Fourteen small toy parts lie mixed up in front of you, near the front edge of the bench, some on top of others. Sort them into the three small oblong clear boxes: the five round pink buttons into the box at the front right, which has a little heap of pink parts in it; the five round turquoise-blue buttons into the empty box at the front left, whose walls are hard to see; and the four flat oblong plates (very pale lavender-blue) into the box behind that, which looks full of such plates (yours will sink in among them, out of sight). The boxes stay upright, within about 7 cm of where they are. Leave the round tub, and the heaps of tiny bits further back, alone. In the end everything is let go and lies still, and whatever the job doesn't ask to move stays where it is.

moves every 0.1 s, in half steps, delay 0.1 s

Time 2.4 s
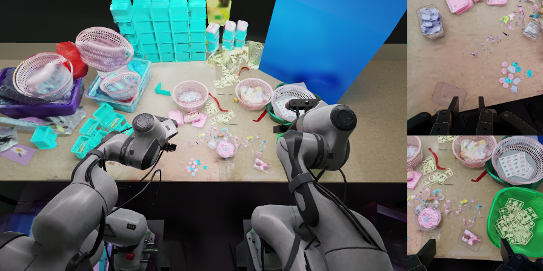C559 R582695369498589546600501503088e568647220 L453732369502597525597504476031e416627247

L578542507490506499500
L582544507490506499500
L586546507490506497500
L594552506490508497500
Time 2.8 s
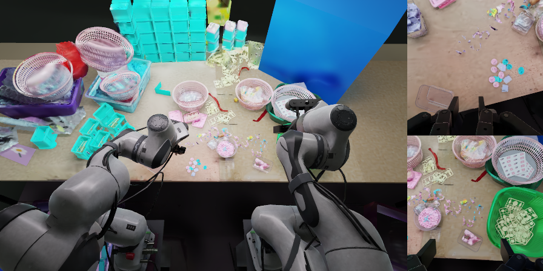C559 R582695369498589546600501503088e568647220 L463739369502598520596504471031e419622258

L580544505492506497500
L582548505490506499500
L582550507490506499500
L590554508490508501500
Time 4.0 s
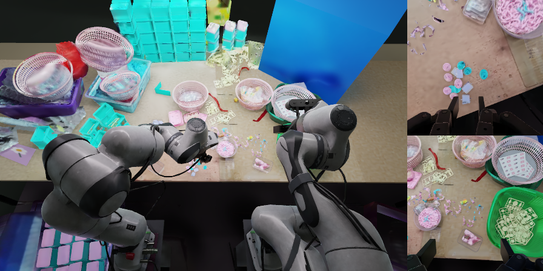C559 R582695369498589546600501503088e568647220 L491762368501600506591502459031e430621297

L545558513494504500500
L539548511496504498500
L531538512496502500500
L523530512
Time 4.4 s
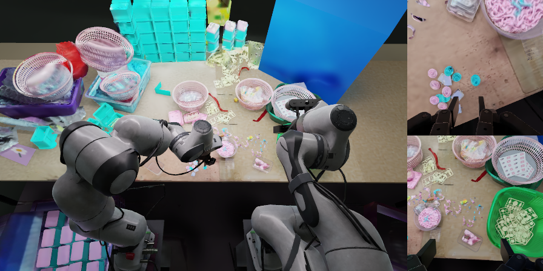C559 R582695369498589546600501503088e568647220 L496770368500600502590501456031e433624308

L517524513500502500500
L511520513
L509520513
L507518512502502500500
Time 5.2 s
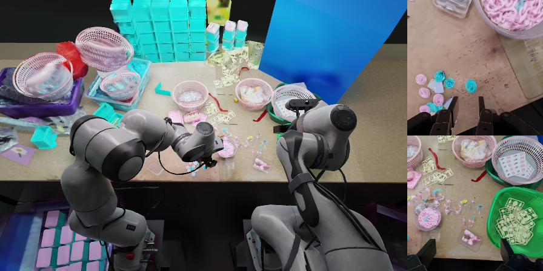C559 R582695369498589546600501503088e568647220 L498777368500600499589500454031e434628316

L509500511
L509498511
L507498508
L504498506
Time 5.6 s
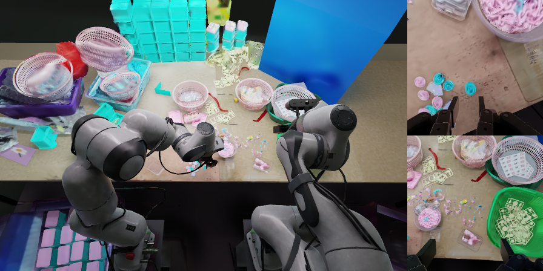C559 R582695369498589546600501503088e568647220 L499777369500600500589500454031e435628317

hold
hold
hold
hold
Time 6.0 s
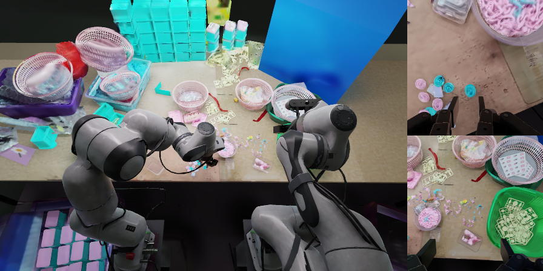C559 R582695369498589546600501503088e568647220 L499777369500600500589500454031e435628317

hold
L502512500
L504524504
L504534504
L506540504
L506532504
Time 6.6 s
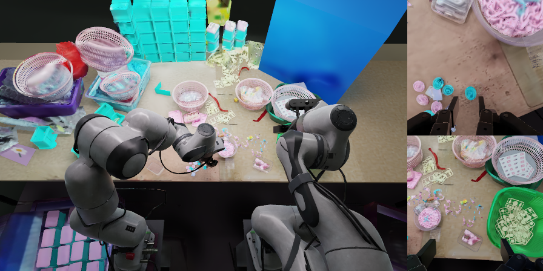C559 R582695369498589546600501503088e568647220 L499779370500600501589501454031e436629319

L504526502
L504520502
L502514502
L502512502
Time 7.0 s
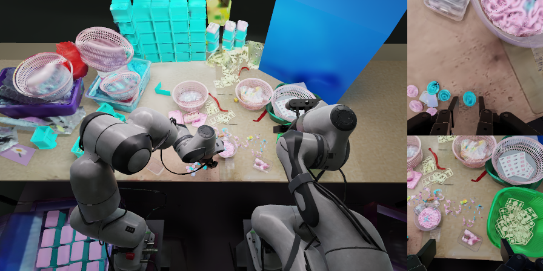C559 R582695369498589546600501503088e568647220 L499784370500600500589500454031e437632323

L502508502
L502508502
L502506502
L502506502
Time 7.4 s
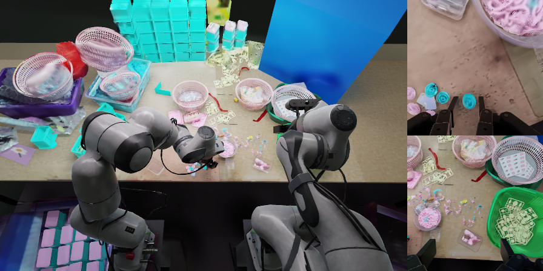C559 R582695369498589546600501503088e568647220 L499786370500600500589500454031e438633324

L502506500
L502506500
L502504500
L502504502
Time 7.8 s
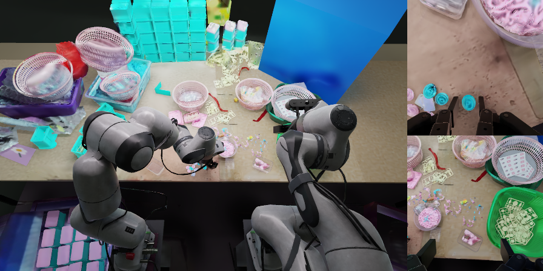C559 R582695369498589546600501503088e568647220 L499787370500600500589500454031e438633324

L502504502
L500506502
L500508500
L500510500
L500510500
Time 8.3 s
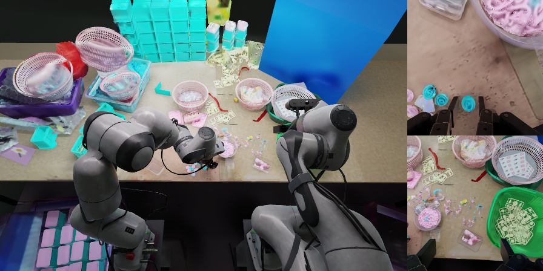C559 R582695369498589546600501503088e568647220 L499787370500600501589501454031e438634325

L500510500
L500510498
L500510498
L498510498
L498510498
L498510498
L498510498
L498508498
L498506498
L500506498498500500474
L500506500498500500474
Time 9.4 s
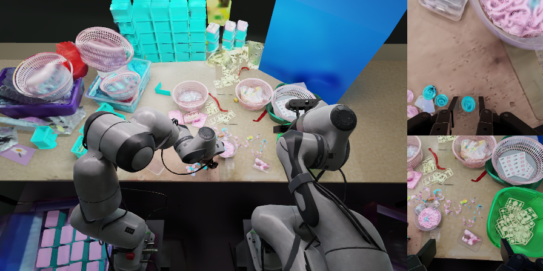C559 R582695369498589546600501503088e568647220 L499787370500600501589501454031e439634324

L498502498498500500477
L496502498498500500487
L496502496498500500487
L496502496498500500487
L496502496
L496502496
L496502496
L496502496
L496502496
L496502496
L496502496
L496502496
L496502496
L496502496
L496484496
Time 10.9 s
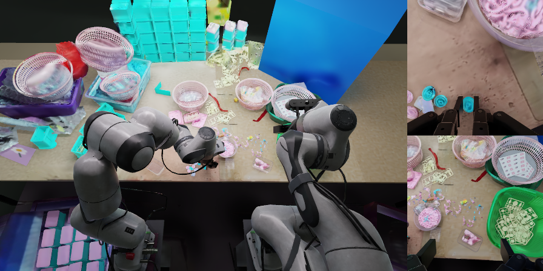C559 R582695369498589546600501503088e568647220 L500787371500600501589501454018e439634324

L496464498
L482442497
L468422498
L438420500
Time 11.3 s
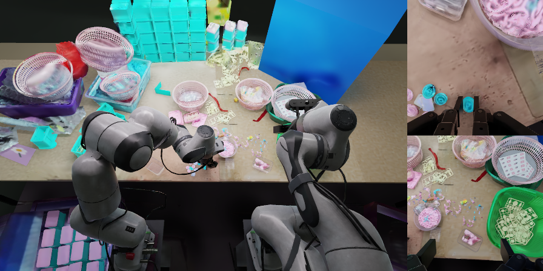C559 R582695369498589546600501503088e568647220 L500785370502600498589498455018e437633324

L414426499504502504490
L404438496504502504490
L398448493504502504490
L398452492506502504490
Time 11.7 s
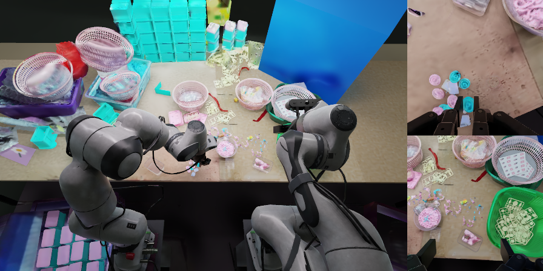C559 R582695369498589546600501503088e568647220 L489778371502600498589497455018e432627316

L398454492506502504490
L400454494506502504490
L400454496506502502490
L400456498506502502490
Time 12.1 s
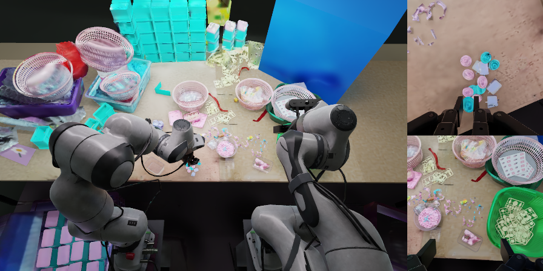C559 R582695369498589546600501503088e568647220 L475775370501600497589497455018e428623308

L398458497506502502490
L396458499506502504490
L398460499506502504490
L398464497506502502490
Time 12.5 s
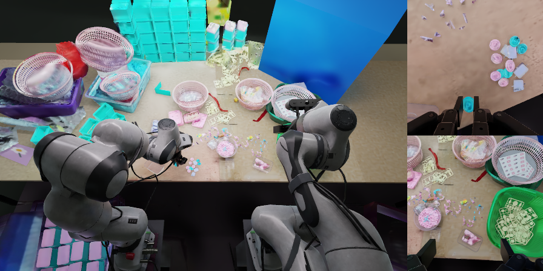C559 R582695369498589546600501503088e568647220 L460773370501600498589498455016e426621300

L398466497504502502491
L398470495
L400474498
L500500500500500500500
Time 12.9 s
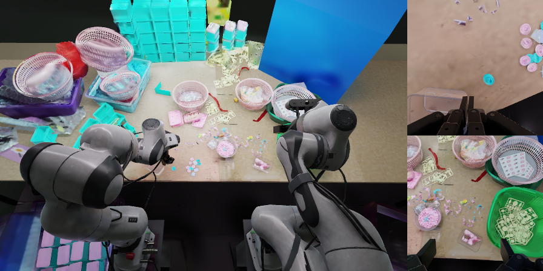C559 R582695369498589546600501503088e568647220 L445771369501600498589499455005e424620294

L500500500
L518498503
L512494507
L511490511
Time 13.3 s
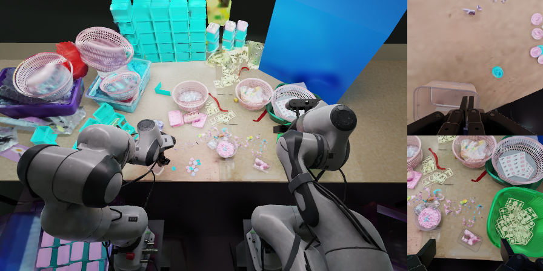C559 R582695369498589546600501503088e568647220 L441773368501600497589498455005e423620294

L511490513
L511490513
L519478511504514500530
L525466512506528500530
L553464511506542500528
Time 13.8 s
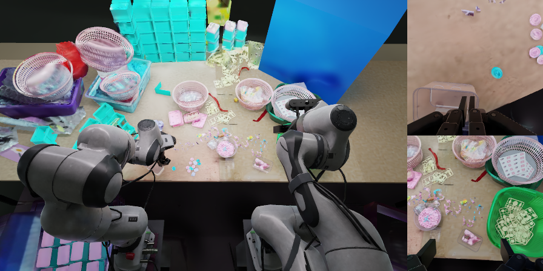C559 R582695369498589546600501503088e568647220 L442772369501600497588498453012e423620294

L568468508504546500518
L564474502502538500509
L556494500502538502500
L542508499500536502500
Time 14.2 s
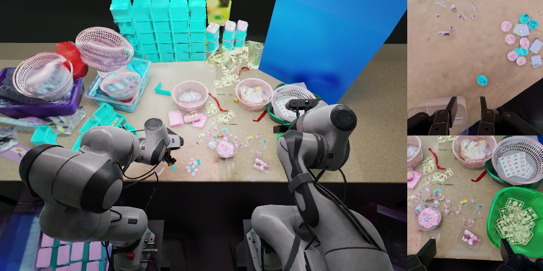C559 R582695369498589546600501503088e568647220 L451769370501600501577499437035e424619293

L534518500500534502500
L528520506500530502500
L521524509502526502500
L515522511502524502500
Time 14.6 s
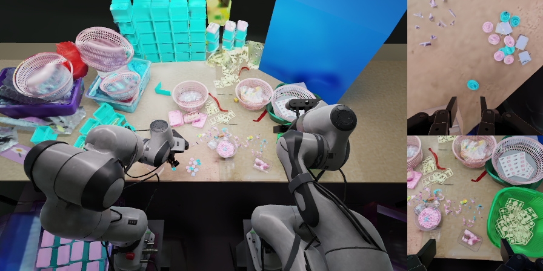C559 R582695369498589546600501503088e568647220 L455771369501600500568499426035e425620295

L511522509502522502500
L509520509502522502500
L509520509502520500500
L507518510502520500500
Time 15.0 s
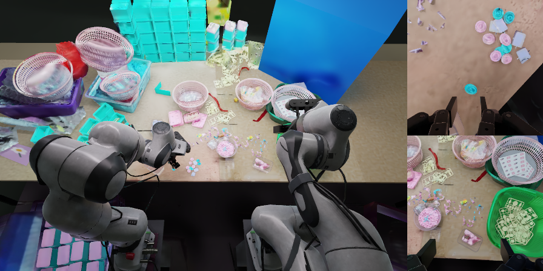C559 R582695369498589546600501503088e568647220 L456775369501600500561500421035e425621299

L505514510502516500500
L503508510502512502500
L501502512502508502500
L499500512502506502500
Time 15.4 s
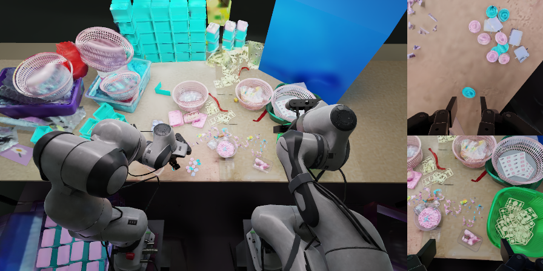C559 R582695369498589546600501503088e568647220 L457777369501600500556500417035e425621302

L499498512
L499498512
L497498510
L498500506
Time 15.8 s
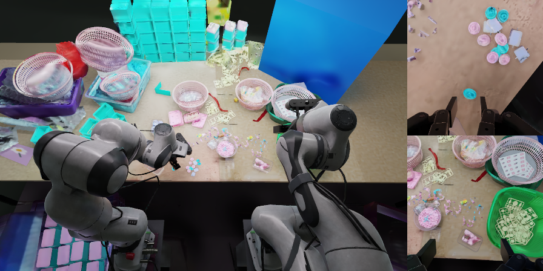C559 R582695369498589546600501503088e568647220 L457777369501600501555500416035e425621302

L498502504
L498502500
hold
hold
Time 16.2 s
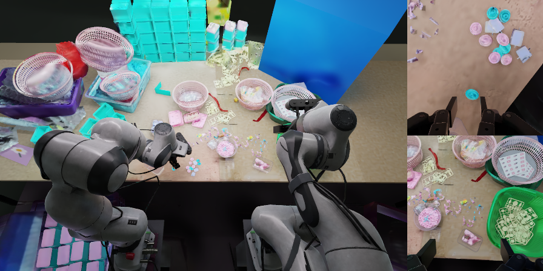C559 R582695369498589546600501503088e568647220 L457777370500600501554501416035e425622303

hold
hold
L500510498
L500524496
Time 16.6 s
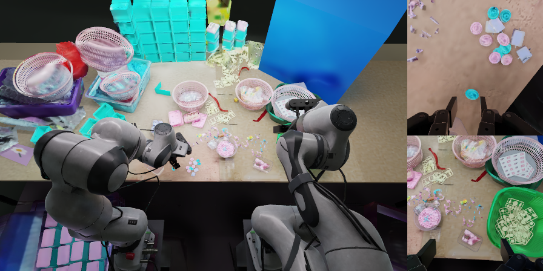C559 R582695369498589546600501503088e568647220 L457777370500600501554501416035e425622304

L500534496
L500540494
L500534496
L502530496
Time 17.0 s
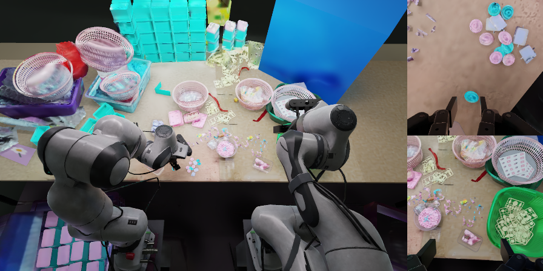C559 R582695369498589546600501503088e568647220 L457780370500600502554502416035e425623307

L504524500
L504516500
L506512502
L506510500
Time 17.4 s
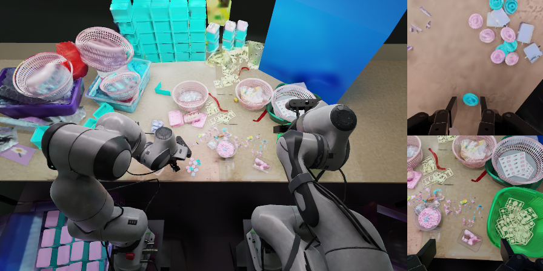C559 R582695369498589546600501503088e568647220 L456784370500600501555501416035e425624312

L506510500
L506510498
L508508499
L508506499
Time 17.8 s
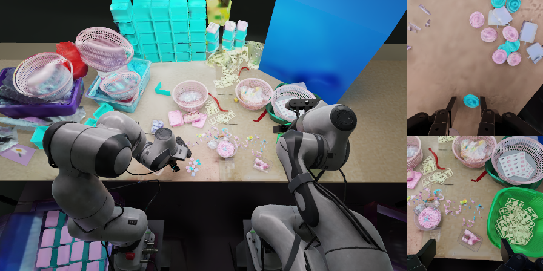C559 R582695369498589546600501503088e568647220 L456786370500600501555501416035e425625314

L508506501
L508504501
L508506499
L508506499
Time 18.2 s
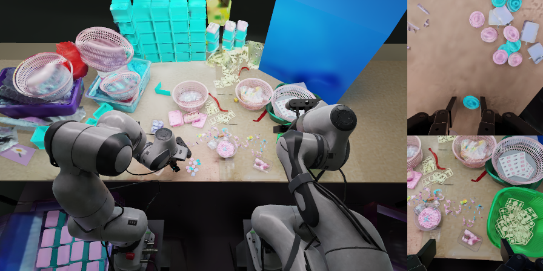C559 R582695369498589546600501503088e568647220 L456787370500600501555501416035e425626315

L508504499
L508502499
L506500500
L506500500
